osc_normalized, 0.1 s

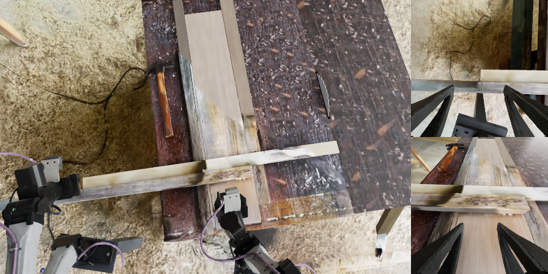R 253 -149 55, 80 27 -54, 32 -95 1, 55. L 209 379 159, 42 12 -90, 28 -96 0, 80. Camera 137 -98 1137, 28 5 -96, 14 -99 -1

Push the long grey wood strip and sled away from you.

[0.000, 0.000, 0.000, 0.000, -0.004, 0.000, -0.23, 0.000, 0.000, 0.000, 0.000, 0.000, 0.000, -0.80]
